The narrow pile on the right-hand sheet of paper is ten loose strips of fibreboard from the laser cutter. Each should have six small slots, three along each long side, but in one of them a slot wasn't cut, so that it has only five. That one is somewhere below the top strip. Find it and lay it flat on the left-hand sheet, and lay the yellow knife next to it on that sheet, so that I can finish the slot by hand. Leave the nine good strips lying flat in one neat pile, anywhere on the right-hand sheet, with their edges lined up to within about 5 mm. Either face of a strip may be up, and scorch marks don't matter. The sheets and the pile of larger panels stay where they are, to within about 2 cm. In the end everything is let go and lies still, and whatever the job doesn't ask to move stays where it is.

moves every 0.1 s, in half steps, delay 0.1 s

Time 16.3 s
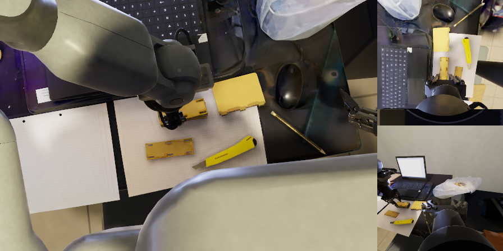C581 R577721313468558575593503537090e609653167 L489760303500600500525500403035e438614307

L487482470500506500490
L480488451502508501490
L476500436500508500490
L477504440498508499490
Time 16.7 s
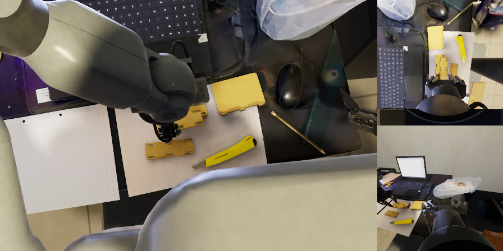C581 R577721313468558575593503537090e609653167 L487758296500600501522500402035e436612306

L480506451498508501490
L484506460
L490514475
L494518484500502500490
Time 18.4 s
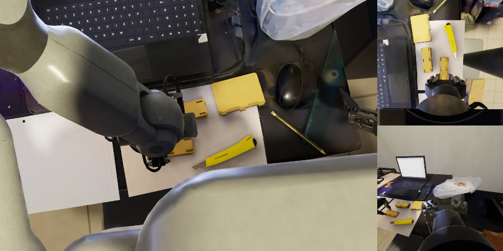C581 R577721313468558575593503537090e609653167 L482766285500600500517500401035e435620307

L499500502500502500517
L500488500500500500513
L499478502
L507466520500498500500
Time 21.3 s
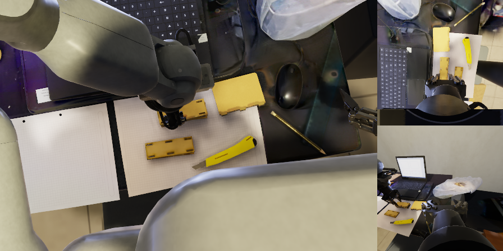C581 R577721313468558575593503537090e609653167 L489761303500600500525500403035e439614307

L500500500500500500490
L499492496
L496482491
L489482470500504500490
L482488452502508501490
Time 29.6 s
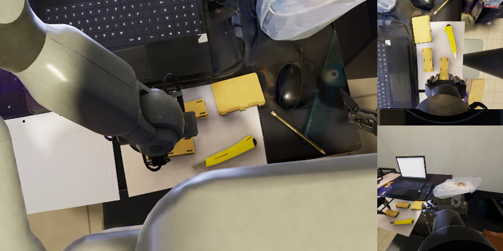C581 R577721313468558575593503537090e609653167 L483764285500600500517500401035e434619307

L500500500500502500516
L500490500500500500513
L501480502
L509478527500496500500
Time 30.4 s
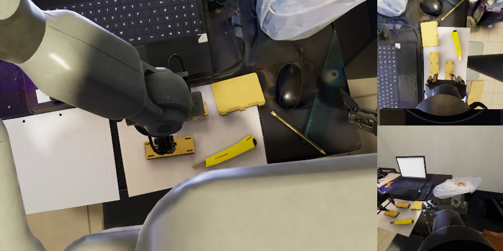C581 R577721313468558575593503537090e609653167 L486761293500600499521499402050e435615307

L513498538
L507498522500498500500
L505500520
L506502518499498502500
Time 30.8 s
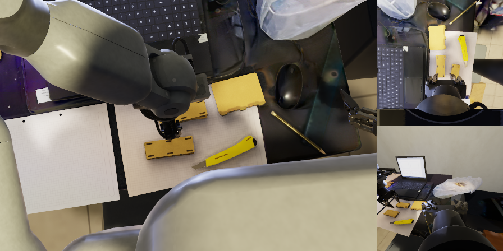C581 R577721313468558575593503537090e609653167 L488761300501600500523499403050e436615307

L507502520
L507502514500498500500
L503502511
L502502507e510496501
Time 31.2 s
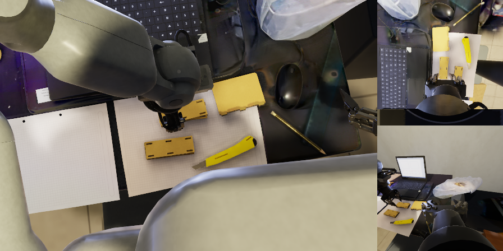C581 R577721313468558575593503537090e609653167 L489761303500600500525500403050e437615307

L501506502e512498501
L499508504
L499510502
L501506498
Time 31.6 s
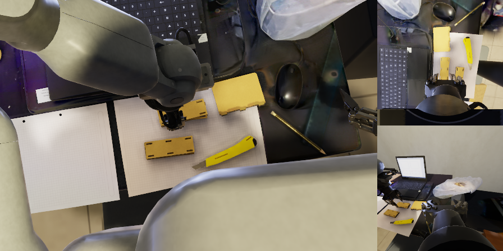C581 R577721313468558575593503537090e609653167 L489762304500600500525500403050e439615307

hold
hold
hold
L500500500500500500475
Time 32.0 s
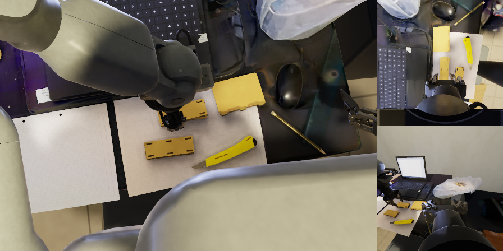C581 R577721313468558575593503537090e609653167 L489763304500600500525500403050e439616308

L500500500500500500475
L500500500500500500482
L500500500500500500491
L500500500500500500491
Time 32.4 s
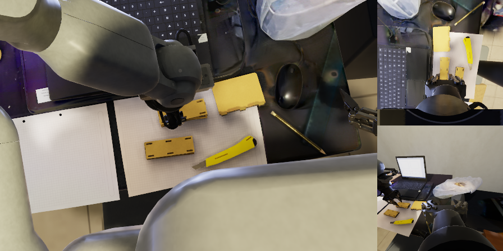C581 R577721313468558575593503537090e609653167 L489763304500600500525500403035e439616307

L500500500500500500491
L499492496
L498484493
L491484473500504500490
L481488456502506501490
L478494441500508500490
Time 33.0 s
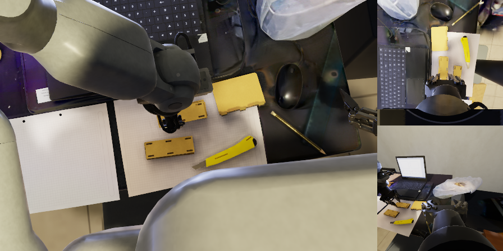C581 R577721313468558575593503537090e609653167 L488761300500600500523500403035e438614307

L479498445498506499490
L483500454498506499490
L486500465
L493500480
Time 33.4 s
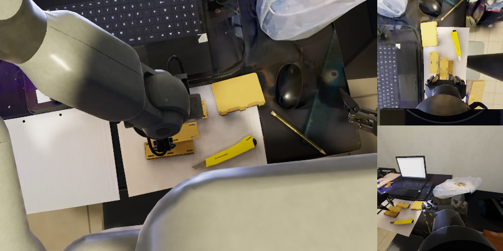C581 R577721313468558575593503537090e609653167 L485760291500600500519500402035e436614307

L494502482500502500490
L492506481
L493506480
L494506484500502500490
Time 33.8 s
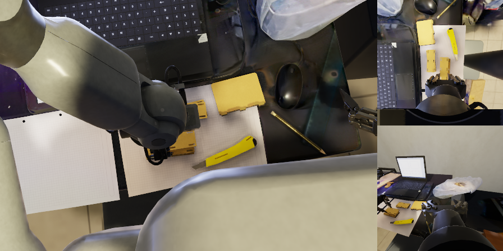C581 R577721313468558575593503537090e609653167 L483761287500600500518500402035e435614307

L495504486
L495504488e490512499
L497506495e489514501
L501510498
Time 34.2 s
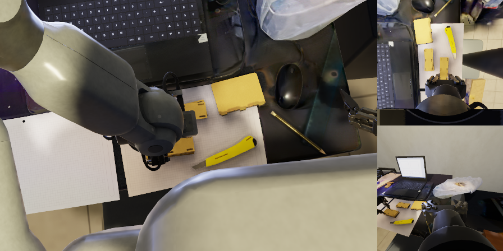C581 R577721313468558575593503537090e609653167 L483762285500600500517500401035e435616307

L500510500
L499506502
hold
hold
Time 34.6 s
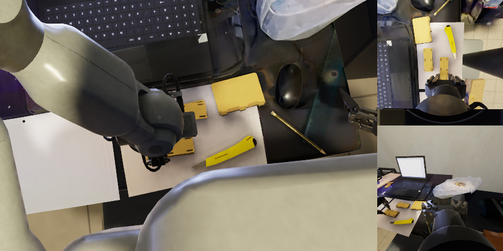C581 R577721313468558575593503537090e609653167 L483763285500600500517500401035e434618307

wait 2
L500502500500500500516
L500502500500500500516
L501494504500502500513
L504484509
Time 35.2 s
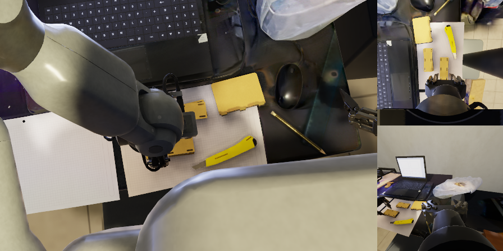C581 R577721313468558575593503537090e609653167 L483763285500600500517500401048e434617307

L510484532
L518490550500504500500
L520496565
L517498560502504501500
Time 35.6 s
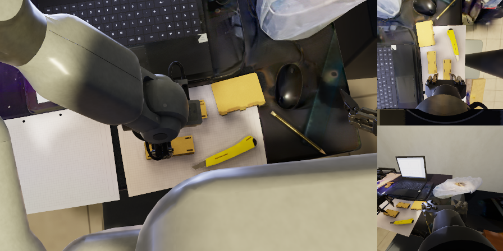C581 R577721313468558575593503537090e609653167 L485761291500600499514499401050e436615307

L514498549
L512498540
L508498525
L505500520502502501500
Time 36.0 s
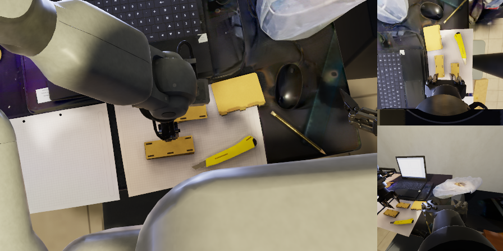C581 R577721313468558575593503537090e609653167 L488761299500600500513500401050e438614307

L505500520
L505502522
L504502518
L503502513
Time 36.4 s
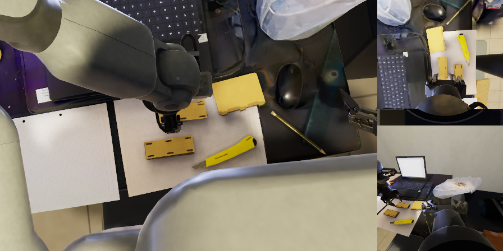C581 R577721313468558575593503537090e609653167 L489762303500600500512500401050e440614307

L502502507498502499500
L501504504
L499508502
L501512498
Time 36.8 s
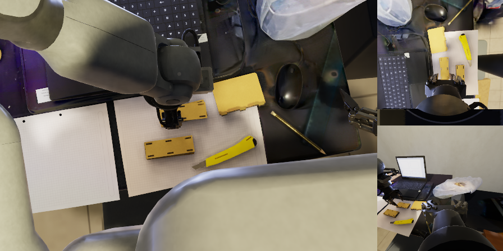C581 R577721313468558575593503537090e609653167 L489762305500600500511500401050e440614307

L501508498
hold
hold
hold
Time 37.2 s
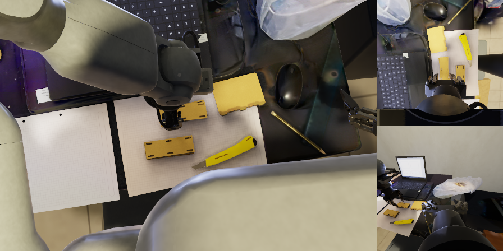C581 R577721313468558575593503537090e609653167 L489764304500600500511499401050e441615308

hold
L500500500500500500475
L500500500500500500475
L500500500500500500482
L500500500500500500490
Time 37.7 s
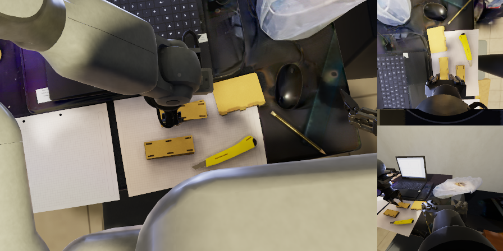C581 R577721313468558575593503537090e609653167 L489764305500600500511500401035e440615308

L500500500500500500491
L500500500500500500491
L499490498
L497480495
L490480475502498501490
L483484454502496501490
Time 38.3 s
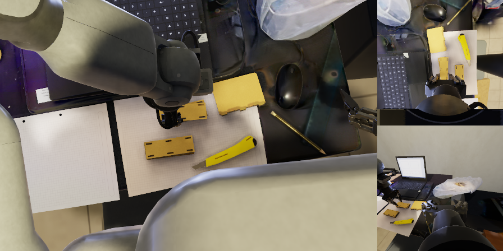C581 R577721313468558575593503537090e609653167 L489762304501600500511500401035e440614307

L480490435498496501490
L482494443
L484498450498498499490
L486500459
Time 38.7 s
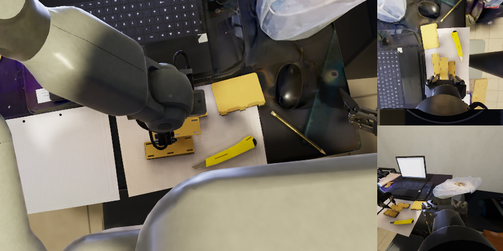C581 R577721313468558575593503537090e609653167 L485760294500600501514501401035e436614307

L492500475
L495500480
L493502480500496500490
L492504475
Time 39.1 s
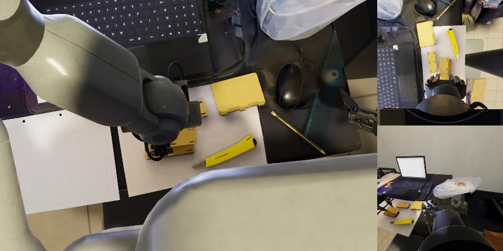C581 R577721313468558575593503537090e609653167 L484760289500600501515501401035e435614307

L495502480
L496500484
L495500488
L496506493
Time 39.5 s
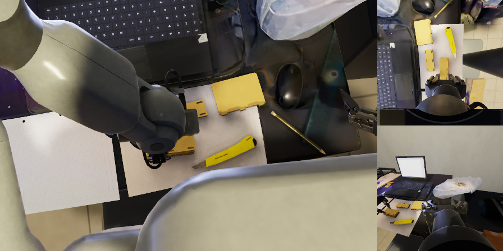C581 R577721313468558575593503537090e609653167 L483761286500600500516500401035e434615307

L499510496
L499512498
L500506500
hold
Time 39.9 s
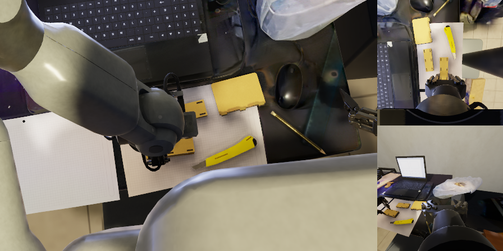C581 R577721313468558575593503537090e609653167 L483762285500600500516500401035e434617307

hold
hold
hold
L500500500500500500516
L500500500500500500516
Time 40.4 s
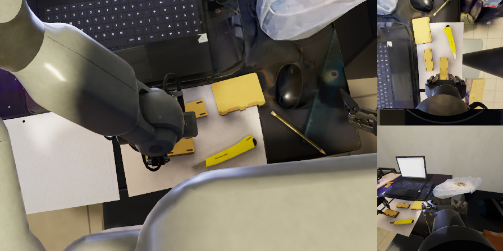C581 R577721313468558575593503537090e609653167 L482763285500600500516500401036e434617307

L501492504500498500513
L504486509
L510486532500496500500
L516492550500494500500
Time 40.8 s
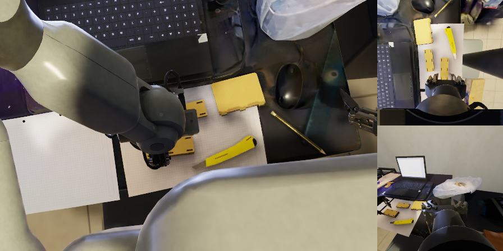C581 R577721313468558575593503537090e609653167 L483761286500600500517500401050e434616307

L521496563502492501500
L520498557502492501500
L516500550502494499500
L511500538500496500500
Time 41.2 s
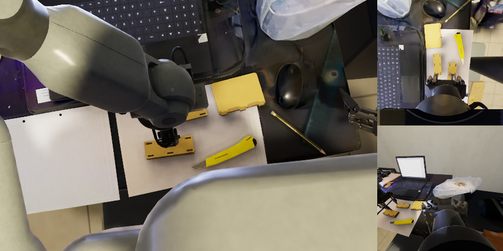C581 R577721313468558575593503537090e609653167 L487761296500600500522500402050e436615307

L505500522
L506504518502498501500
L504508516
L507510514500498500500
